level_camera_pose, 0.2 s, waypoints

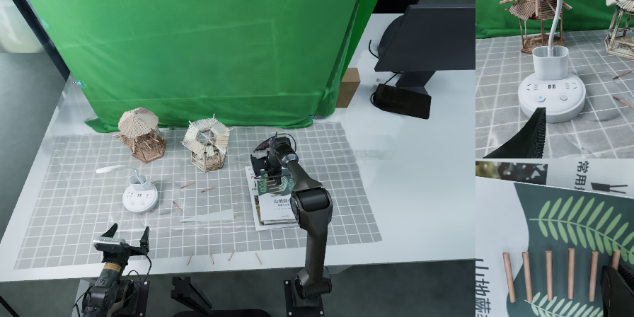R 158 970 531, 0 100 3, -20 -3 98, 3. L -332 885 281, 8 28 96, 100 1 -9, 100. Camera 1025, 2 84 54, 100 -2 0
R540743383500600503480497598003 L417721320508528596600501491100

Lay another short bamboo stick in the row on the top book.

R540743383500600503480497598018
